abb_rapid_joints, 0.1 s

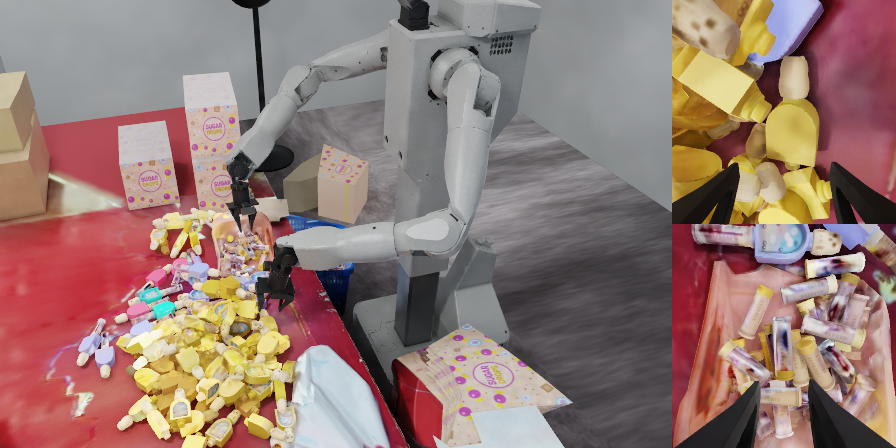R joints -62 -34 90 73 -13 -28 54, 628 -87 135, -1 27 -96, 100 6 1, 34. L joints 30 41 -49 -79 -32 24 58, 626 273 83, 27 -4 -96, -96 1 -27, 61. Torso joints -207. Base. Camera 838 1605 1298, -25 -79 -56, -95 30 0
T_ROB_R: MoveAbsJ [-62.5,-33.8,90.3,72.9,-13.3,-28.1,54.4], vmax, fine, tool0;
T_ROB_R: g_MoveTo 33.7;
T_ROB_L: MoveAbsJ [29.5,40.9,-49.0,-78.5,-32.0,23.7,58.4], vmax, fine, tool0;
T_ROB_L: g_MoveTo 61.5;
Set_torso [-207.1];
Set_base [0.0,0.0,0.0];

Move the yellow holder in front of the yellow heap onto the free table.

T_ROB_R: MoveAbsJ [-61.7,-32.8,90.9,70.2,-12.7,-25.8,54.3], vmax, fine, tool0;
T_ROB_R: g_MoveTo 34.0;
T_ROB_L: MoveAbsJ [29.4,40.4,-49.1,-76.5,-32.0,22.7,57.0], vmax, fine, tool0;
T_ROB_L: g_MoveTo 62.7;
